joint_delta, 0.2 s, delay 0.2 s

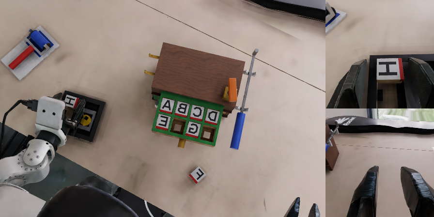R joints 47 -65 -18 -30 62 -19 1, 235 -267 140, 96 17 -20, 17 -99 0, 28. L joints 28 57 -20 -36 -48 -6 46, 198 238 22, 84 21 -50, 24 -97 -1, 48. Camera 146 -27 832, 17 10 -98, 50 -87 0

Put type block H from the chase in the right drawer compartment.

R500500500500500500500501 L499500499500501501500458
